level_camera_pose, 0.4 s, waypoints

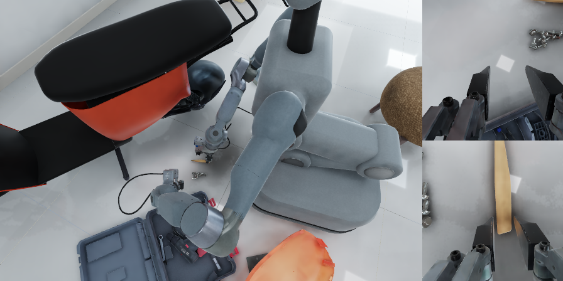R -15 1228 585, -12 99 1, 9 0 100, 22. L -163 1095 410, 1 85 53, 100 0 -1, 36. Camera 1244, 0 86 51, 100 -1 0
R496807396488599501509500600022 L459774352501585553600500499036

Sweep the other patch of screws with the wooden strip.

R496801397488599501509500600039 L459774352501585553600500499077
